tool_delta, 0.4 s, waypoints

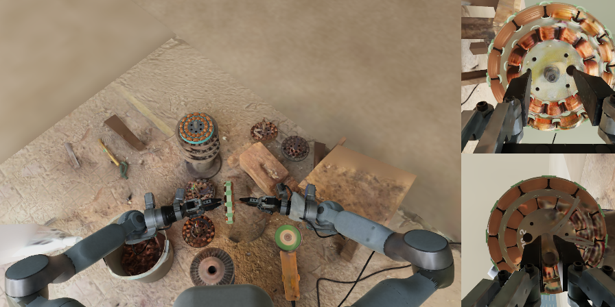R 24 1167 413, -98 1 17, 1 100 0, 13. L -57 1168 407, 97 -1 25, -1 -100 0, 40. Camera 1558, -1 89 45, 100 1 0

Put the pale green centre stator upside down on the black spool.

R500500500500500500487 L497500509500500500501
